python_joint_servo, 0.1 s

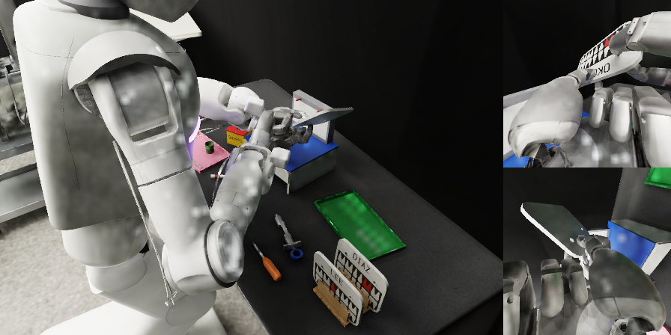R joints 13 -38 44 106 126 4 -32, 440 -91 245, 99 -15 2, -10 -69 -72, 23, tips -49 -77 196, -46 -107 195, -30 -74 98, -9 -79 96, 11 -86 85. L joints 41 -23 33 77 33 -5 -23, 490 -73 217, 49 -70 52, -17 -67 -73, 4, tips -44 87 190, -45 101 192, -25 80 101, -5 81 94, 14 86 83. Camera -126 -782 819, 40 66 -63, 86 -52 0
right.servo_j([0.227, -0.664, 0.764, 1.854, 2.201, 0.067, -0.560])
right.gripper.move(0.023)
right.move_thumb(-0.049, -0.077, 0.196)
right.move_index(-0.046, -0.107, 0.195)
right.move_middle(-0.030, -0.074, 0.098)
right.move_ring(-0.009, -0.079, 0.096)
right.move_little(0.011, -0.086, 0.085)
left.servo_j([0.712, -0.406, 0.569, 1.348, 0.577, -0.082, -0.410])
left.gripper.move(0.004)
left.move_thumb(-0.044, 0.087, 0.190)
left.move_index(-0.045, 0.101, 0.192)
left.move_middle(-0.025, 0.080, 0.101)
left.move_ring(-0.005, 0.081, 0.094)
left.move_little(0.014, 0.086, 0.083)

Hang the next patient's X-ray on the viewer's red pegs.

right.servo_j([0.200, -0.686, 0.764, 1.899, 2.196, 0.088, -0.558])
right.gripper.move(0.026)
right.move_thumb(-0.049, -0.078, 0.196)
right.move_index(-0.046, -0.106, 0.195)
left.gripper.move(0.000)
left.move_thumb(-0.044, 0.087, 0.191)
